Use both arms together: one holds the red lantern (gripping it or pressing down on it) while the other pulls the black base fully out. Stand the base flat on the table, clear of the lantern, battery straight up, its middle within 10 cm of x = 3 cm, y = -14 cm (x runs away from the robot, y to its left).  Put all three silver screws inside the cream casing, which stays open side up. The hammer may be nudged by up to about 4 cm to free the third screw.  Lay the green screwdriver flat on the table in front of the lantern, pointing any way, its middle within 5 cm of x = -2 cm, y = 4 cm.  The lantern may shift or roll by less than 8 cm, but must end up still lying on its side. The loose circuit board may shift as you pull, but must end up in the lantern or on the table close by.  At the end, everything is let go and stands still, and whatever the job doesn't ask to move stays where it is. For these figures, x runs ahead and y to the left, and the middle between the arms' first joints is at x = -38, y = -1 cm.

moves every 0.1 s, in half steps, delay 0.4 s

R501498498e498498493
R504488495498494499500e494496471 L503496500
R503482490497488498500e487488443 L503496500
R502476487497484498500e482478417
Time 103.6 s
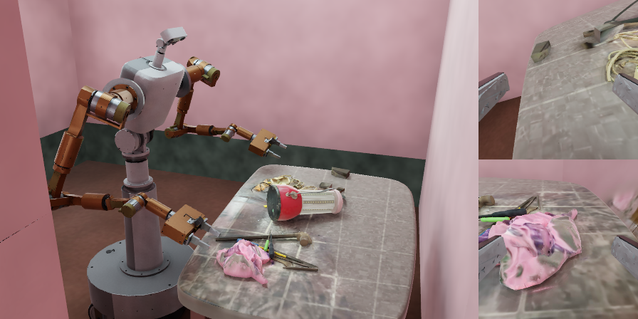C520 R479697579587538469467498406084e334680621 L557693792587536466455528415084e420680856

R502470484496480499500e480468393
R503464482496476502500e480454373
R502460484496472502500e483438358
R501458488495470504500e489420350
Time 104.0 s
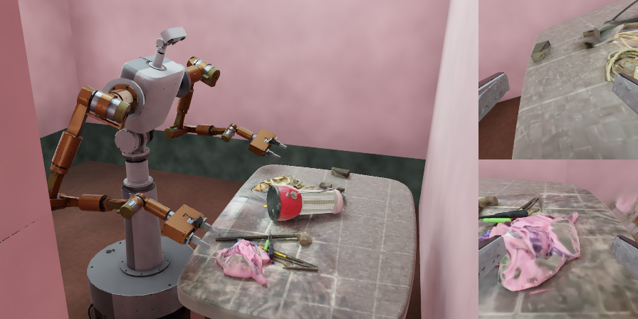C520 R479695578588537472471497404084e333679616 L557693792587536466455528415084e419680856

R499456492497470508500e497404346
R499452494497468510500e508388349
R498452499499468512500e519374354
R499452504499470512500e530362365
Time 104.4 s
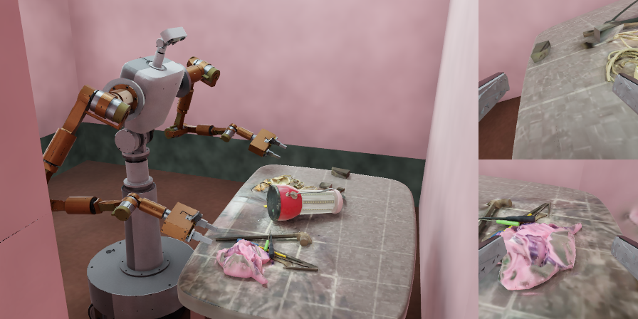C520 R479688574592538488490494401084e329666587 L557693792587536466455528415084e419680856

R500454510499470514500e542356379
R500456513500472517500e553356395
R502458517501476518500e560360413
R504464518500480517500e564366431
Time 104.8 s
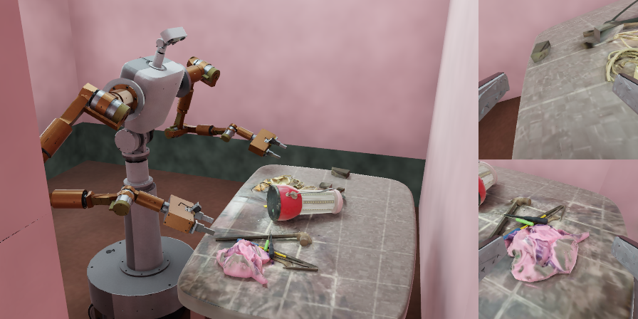C520 R479678573589545508513493401084e331643557 L557693792587536466455528415084e419680856

R504468518500482517500e564378448
R503474520501486516500e559396461
R502478517500490513500e551416475
R502484514498492509500e539438484
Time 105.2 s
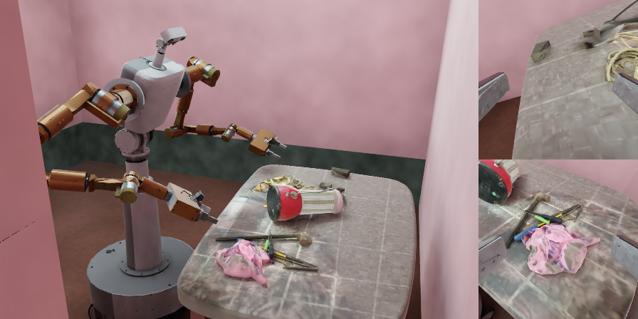C520 R479670575580555524532496405084e341614536 L557693792587536466455528415084e419680856

R503490510499494504500e524464491
R501494506e510486497
R499498504
R500498503
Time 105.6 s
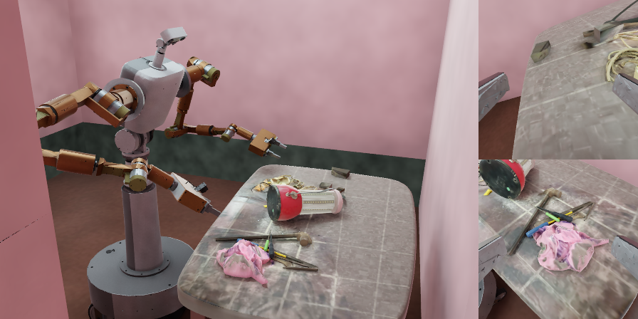C520 R480666578572562531540499408084e351595529 L557693792587536466455528415084e419680856

R500498503
R502496504
hold
hold
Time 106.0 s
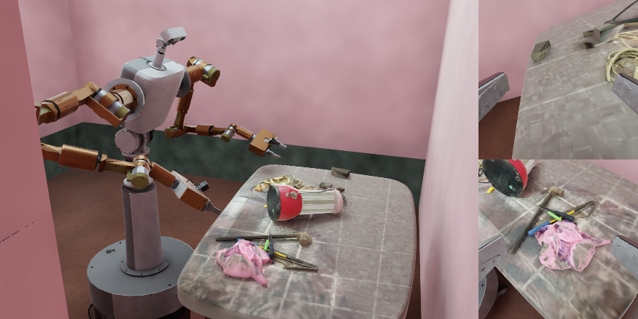C520 R480665579570564532542500409084e354591528 L557693792587536466455528415084e419680856

hold
R502500494499500502500e503494500
R508498476492498504500e515476496
R517492453482496507500e532452494
